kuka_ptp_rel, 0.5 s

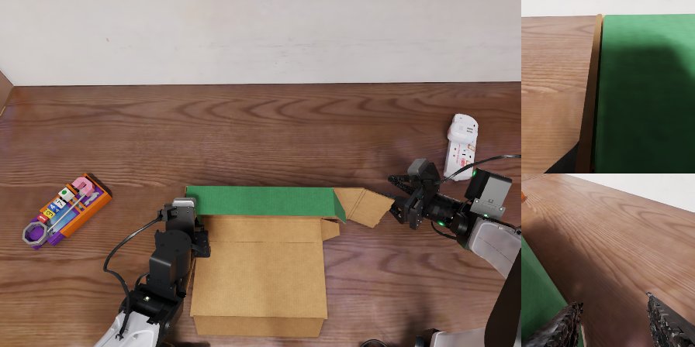R joints -21 88 36 2 -63 -44, 341 -227 126, 60 71 -36, 75 -66 -3, 48. L joints -22 55 8 21 -15 -9, 291 195 107, 91 -3 -41, -3 -100 1, 8. Camera -13 41 818, 50 1 -87, 0 -100 -1

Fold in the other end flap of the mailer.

R: PTP_REL {A1 4.20, A2 -10.59, A3 -8.55, A4 -0.22, A5 1.01, A6 2.01}
R: GRIP(47.9)
L: PTP_REL {A1 -0.01, A2 -0.20, A3 0.10, A4 -0.30, A5 0.00, A6 0.00}
L: GRIP(0.0)
